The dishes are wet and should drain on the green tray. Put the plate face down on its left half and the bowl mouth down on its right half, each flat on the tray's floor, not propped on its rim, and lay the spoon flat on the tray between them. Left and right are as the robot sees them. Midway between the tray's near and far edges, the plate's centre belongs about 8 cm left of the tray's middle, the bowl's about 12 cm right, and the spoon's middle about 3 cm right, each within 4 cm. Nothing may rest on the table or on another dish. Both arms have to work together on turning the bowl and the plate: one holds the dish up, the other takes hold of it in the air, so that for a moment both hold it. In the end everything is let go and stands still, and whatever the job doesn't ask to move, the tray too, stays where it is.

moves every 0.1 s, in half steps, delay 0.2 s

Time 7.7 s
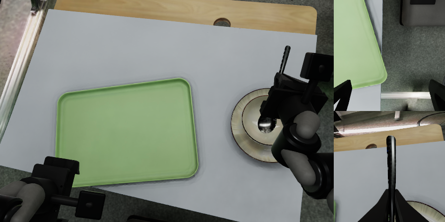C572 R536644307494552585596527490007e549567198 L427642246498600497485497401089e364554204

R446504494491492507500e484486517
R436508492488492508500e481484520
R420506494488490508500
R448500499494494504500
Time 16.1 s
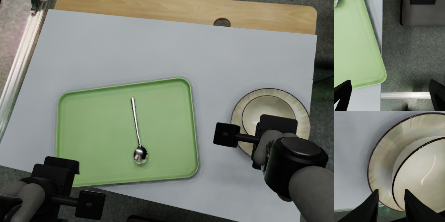C572 R528659273502599514522486596029e532544207 L427642246498600497485497401089e364554204

R504520500
R511518496
R510514502
R509510504
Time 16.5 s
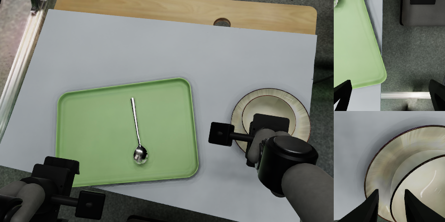C572 R526662275500599515521485597029e533548208 L427642246498600497485497401089e364554204

R506512502
R503510503
R503506503498502499470
R505502504501502498470
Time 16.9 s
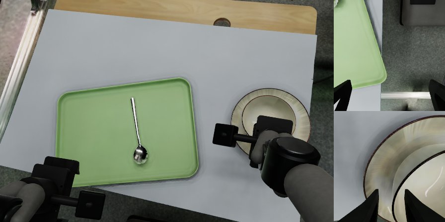C572 R528665274502599514522486597029e533550208 L427642246498600497485497401089e364554204

R503500503500500500485
hold
hold
hold
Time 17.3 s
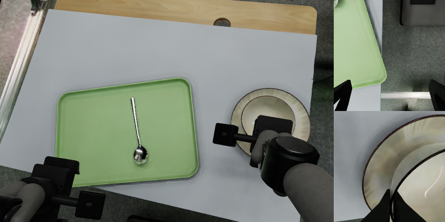C572 R528666274502599514522486597003e533551208 L427642246498600497485497401089e364554204

hold
hold
hold
hold
R500472500503502508497 L507500509498500490500
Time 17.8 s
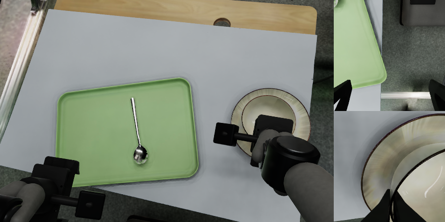C572 R528665275502599514522486597003e533550208 L427642246498600497485497401089e364554204

R497442501506502518497 L515498520496500479500
R484424502508502532497 L520498535496500468500
R473418508513504540497 L524502536492500462500
R463442499513504545497 L525504539490498457500e496498498
R461464494511504546497 L527502540490498457500e500506504
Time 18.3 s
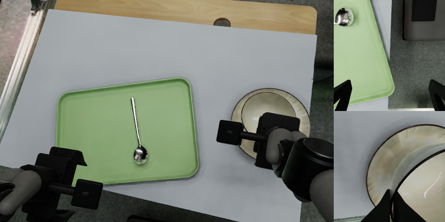C572 R526656275487598517523486596003e537546203 L432641251516598494482497402089e362554203

R459474495510504548497 L527498544492498457500
R453480493510502548497 L534494547493500456500
R449480493510502548497 L534502538490500457500
R448480495510504548497 L536504533488502456500
